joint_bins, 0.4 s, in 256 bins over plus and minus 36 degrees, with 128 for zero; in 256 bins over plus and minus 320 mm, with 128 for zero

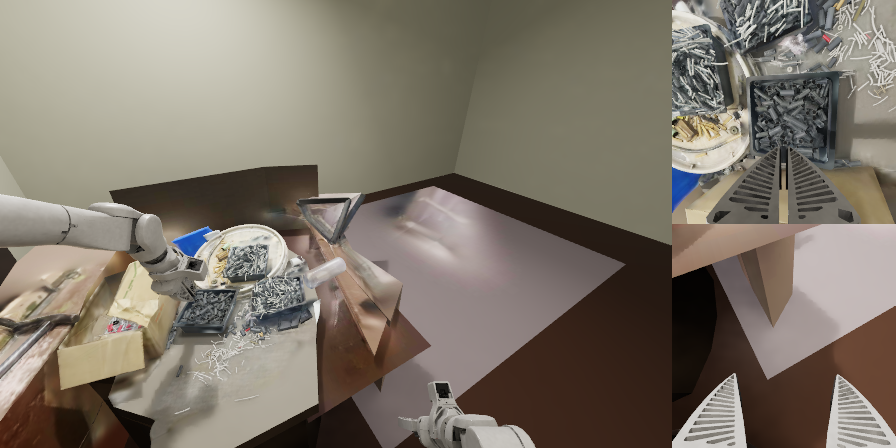R joints -67 0 -1 -101 1 -55 0, 432 -216 -152, 50 2 -87, 1 -100 -2, 119. L joints -52 57 137 -75 -21 12 -35, 647 468 107, 38 9 -92, -92 1 -38, 7. Base. Camera 40 23 698, 87 1 -49, 1 -100 0

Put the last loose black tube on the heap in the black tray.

128 128 128 128 128 128 128 253 128 128 128 129 128 128 128 12 128 128 128
